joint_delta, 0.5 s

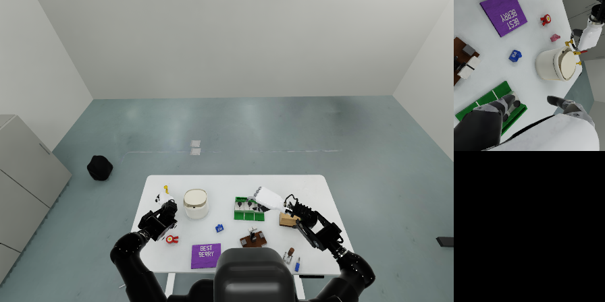R joints 46 -38 49 90 -117 4 27, 440 -75 201, 7 70 -71, 45 61 65, 42, tips -25 129 203, -31 186 213, -39 127 163, -60 130 156, -81 134 150. L joints -71 39 8 -66 99 -24 30, 525 392 40, -4 33 -94, 100 -7 -6, 23, tips 28 115 189, 30 175 200, 37 127 148, 58 132 141, 79 136 135. Camera -72 22 1126, 69 1 -73, -2 -100 -3

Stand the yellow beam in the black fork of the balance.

R500500500500500501500503t500501500i500500500 L395608371292613407482477i500500500
